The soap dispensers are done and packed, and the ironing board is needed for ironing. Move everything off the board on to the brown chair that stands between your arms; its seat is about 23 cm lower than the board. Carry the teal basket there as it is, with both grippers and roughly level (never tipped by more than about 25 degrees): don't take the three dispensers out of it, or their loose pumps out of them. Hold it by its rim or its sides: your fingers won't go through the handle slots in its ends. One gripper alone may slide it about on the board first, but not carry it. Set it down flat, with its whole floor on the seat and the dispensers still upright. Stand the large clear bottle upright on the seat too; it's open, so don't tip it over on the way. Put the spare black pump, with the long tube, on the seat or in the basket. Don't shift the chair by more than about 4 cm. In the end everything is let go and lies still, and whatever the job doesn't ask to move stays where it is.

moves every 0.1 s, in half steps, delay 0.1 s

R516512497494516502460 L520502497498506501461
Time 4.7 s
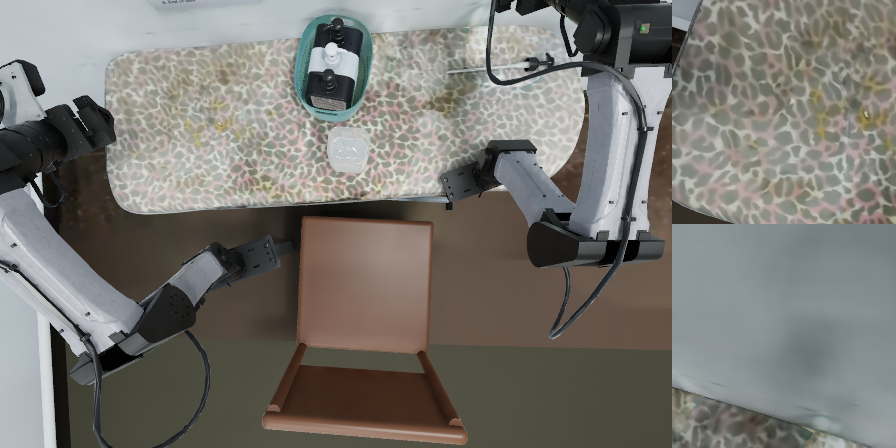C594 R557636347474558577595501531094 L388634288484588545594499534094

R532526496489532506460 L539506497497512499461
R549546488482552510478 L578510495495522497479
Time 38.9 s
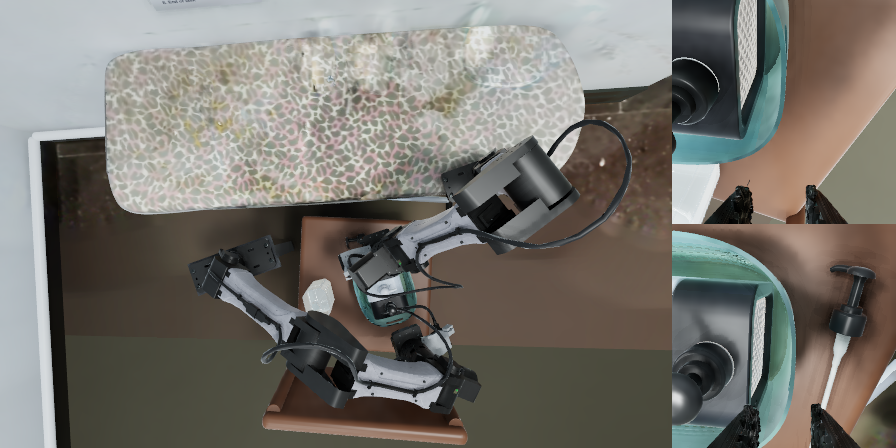C594 R506726227481597485467508594021 L521726179480598505531511405021

L498504501
done
